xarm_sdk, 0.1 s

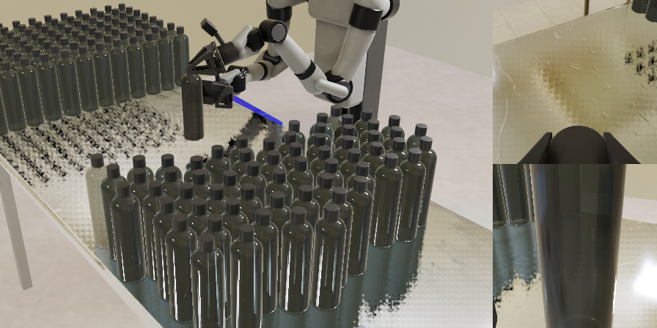R 561 -61 131, 90 45 -1, 45 -90 0, 89. L 620 -33 254, 78 -52 -35, -55 -83 0, 25. Base. Camera 1572 1274 810, -59 -66 -47, -75 66 0
right.set_servo_cartesian([560.5, -61.0, 130.6, -163.0, -89.7, 9.5])
right.set_gripper_position(842)
left.set_servo_cartesian([619.8, -33.3, 253.6, 179.4, -69.6, -33.1])
left.set_gripper_position(240)
base.move(0.0, 0.0, 0.0)

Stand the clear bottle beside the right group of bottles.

right.set_servo_cartesian([583.7, -49.3, 128.2, -173.1, -89.6, 19.5])
right.set_gripper_position(848)
left.set_servo_cartesian([619.7, -33.3, 253.5, 179.5, -69.5, -33.1])
left.set_gripper_position(0)
